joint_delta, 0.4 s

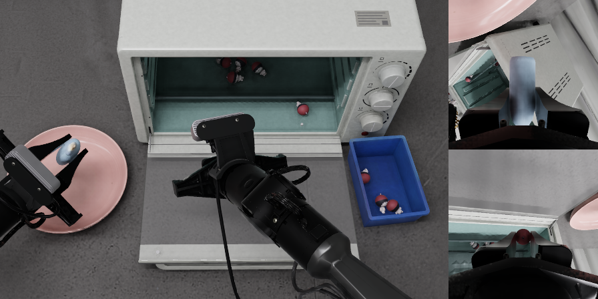R joints 41 103 -84 -16 35 33, 404 -11 114, 62 28 -73, -31 95 10, 19. L joints 6 89 -44 65 -43 -15, 416 205 138, 81 -54 -24, 58 65 50, 25. Camera -2 -10 894, 48 -1 -87, -1 -100 1

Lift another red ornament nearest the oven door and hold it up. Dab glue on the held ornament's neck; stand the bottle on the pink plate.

R560463549853385089494 L448447499427482999495
